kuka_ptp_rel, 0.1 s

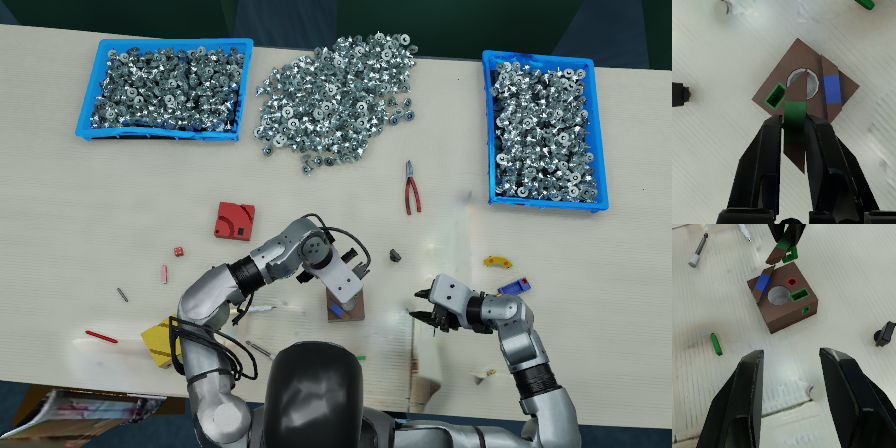R joints -17 -79 5 -15 50 21 64, 233 -149 147, 15 77 -62, 95 -28 -12, 30. L joints -87 38 -67 12 -13 8 -81, 268 -9 109, -23 -37 -90, -70 70 -11, 12. Camera 42 -8 1158, 31 1 -95, 7 -100 1

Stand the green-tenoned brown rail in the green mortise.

R: PTP_REL {A1 -0.37, A2 0.08, A3 0.14, A4 0.19, A5 0.26, A6 0.26, A7 0.27}
R: GRIP(30.9)
L: PTP_REL {A1 0.14, A2 -1.48, A3 -0.47, A4 2.36, A5 0.16, A6 -0.12, A7 0.30}
L: GRIP(0.0)
